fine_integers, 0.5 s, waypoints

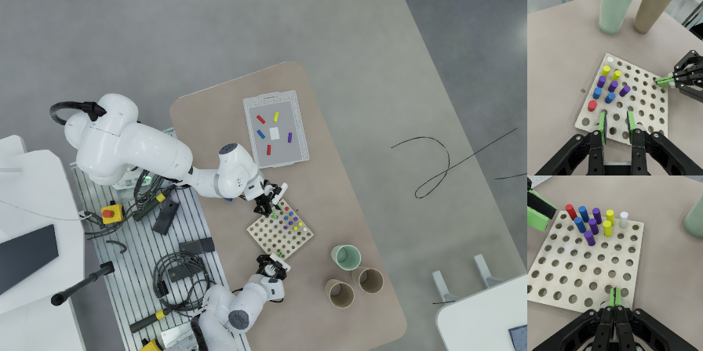R 421 -151 30, 55 34 -76, 53 -85 0, 0. L 470 11 64, 25 -71 -66, -75 -57 33, 34. Camera 406 -19 1437, 5 13 -99, 94 -35 0
42075,-15136,2976,-26773,-7602,-9841,9,46954,1138,6371,22247,-9107,7309,3354

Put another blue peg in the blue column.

41928,-15207,2679,-26831,-7626,-9743,8,43466,3873,6076,22117,-7943,2708,3337
